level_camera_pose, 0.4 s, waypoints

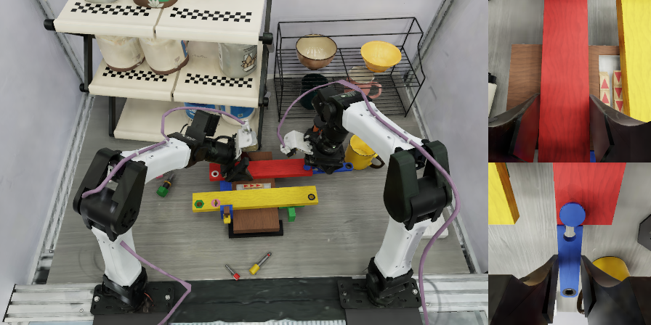R 218 852 518, -19 98 -2, -4 1 100, 24. L 5 862 520, 86 51 5, 6 0 -100, 50. Camera 953, -1 85 53, 100 1 0
R555713380481598498496501600024 L501715380586551505506500400050

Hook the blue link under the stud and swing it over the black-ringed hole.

R553712380479598499496501600000 L500718379585553505508497400008
